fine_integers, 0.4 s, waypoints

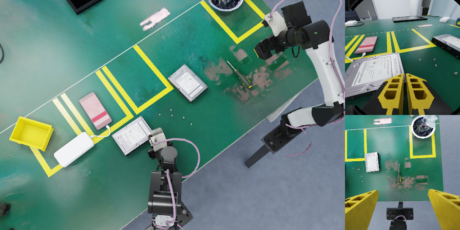R 270 -353 300, 46 2 -89, -1 -100 -3, 94. L 305 139 44, 90 -24 -36, -25 -97 2, 4. Camera -20 297 1413, 24 -18 -95, -60 -80 0
26955,-35296,30020,-30313,290,-7366,9440,30503,13861,4405,24535,-2913,16742,434

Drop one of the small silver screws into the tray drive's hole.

26955,-35290,30025,-30310,287,-7369,9440,30183,14102,3205,25033,-3144,16298,0
